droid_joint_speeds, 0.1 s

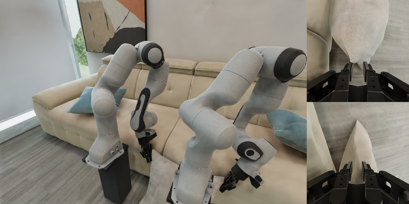R joints -41 36 -7 -157 23 158 -20, 104 -398 -97, -30 45 -84, -94 3 35, 20. L joints -44 34 -1 -158 -120 145 120, 109 45 -93, -29 -42 -86, -95 2 31, 20. Camera -513 -274 659, 82 38 -44, 42 -91 0

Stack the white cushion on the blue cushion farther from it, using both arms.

[0.00, 0.00, 0.00, 0.00, 0.00, 0.00, 0.01, 0.77, 0.00, 0.00, 0.00, 0.01, 0.03, 0.00, -0.02, 0.76]
